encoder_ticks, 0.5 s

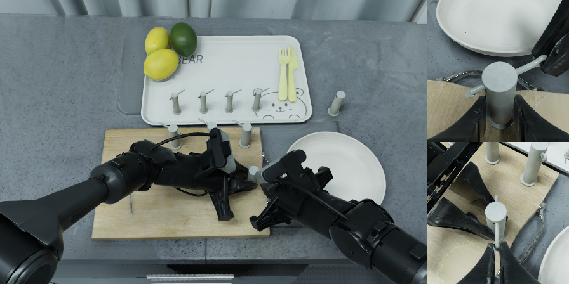R joints 39 76 -44 0 16 -1, 287 -74 76, 57 44 -70, 62 -78 1, 3. L joints -29 105 -62 -82 40 113, 317 -42 40, 16 -81 -56, -98 -19 -1, 19. Camera 5 11 705, 51 2 -86, 3 -100 -1
2488,2910,1546,2051,2235,2033,3,1715,3238,1339,1110,2504,3334,19

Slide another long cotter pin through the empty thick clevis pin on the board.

2493,2940,1518,2034,2229,2052,0,1713,3239,1339,1115,2502,3330,0
